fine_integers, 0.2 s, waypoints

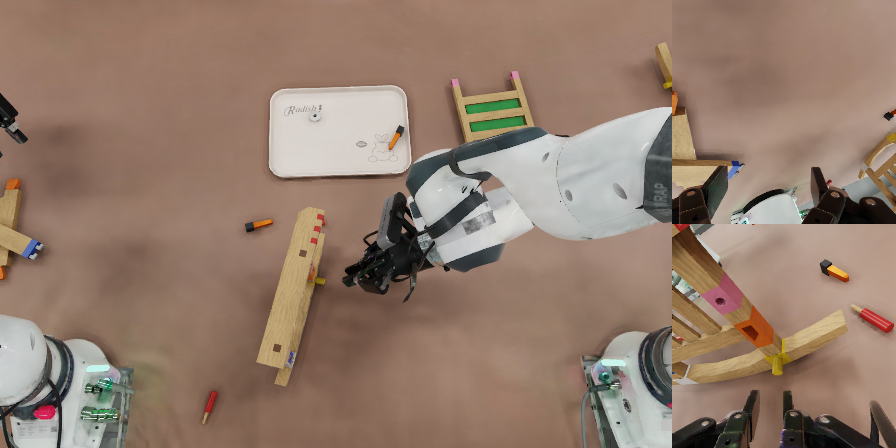R 177 -4 56, -14 76 -63, 88 -19 -43, 21. L 418 654 143, -50 -49 -72, 23 -87 44, 68. Camera -82 7 1034, 35 2 -94, -1 -100 -2
17669,-375,5602,-19096,-12644,-4254,2070,41757,65392,14271,25173,1280,-7635,6771

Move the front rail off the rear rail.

17624,-437,5584,-19134,-12610,-4353,2094,38574,70956,12284,24357,6490,-7961,6820
